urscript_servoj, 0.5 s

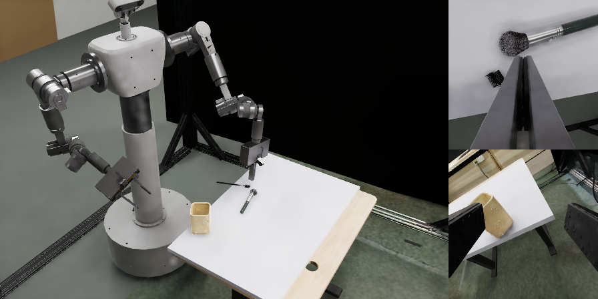R joints 80 -100 -68 -123 37 57 -14, 432 -312 165, 89 19 -41, -1 -89 -45, 67. L joints -130 -97 128 -75 -26 99 -49, 598 170 91, 7 -20 -98, 9 -97 21, 0. Torso joints 188. Base. Camera 1601 -1059 1326, -57 60 -56, 72 69 0
servoj([1.3891, -1.7390, -1.1810, -2.1386, 0.6437, 0.9892, -0.2493]) # right
rq_move(72) # right
servoj([-2.2644, -1.6886, 2.2301, -1.3111, -0.4529, 1.7334, -0.8487]) # left
rq_move(255) # left
set_torso([0.188])
set_base([0.000, 0.000, 0.0000])

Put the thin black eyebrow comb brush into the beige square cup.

rq_move(73) # right
servoj([-2.1977, -1.7469, 2.2678, -1.4455, -0.3315, 1.9218, -1.1836]) # left
rq_move(135) # left
set_base([0.000, 0.000, -0.0001])
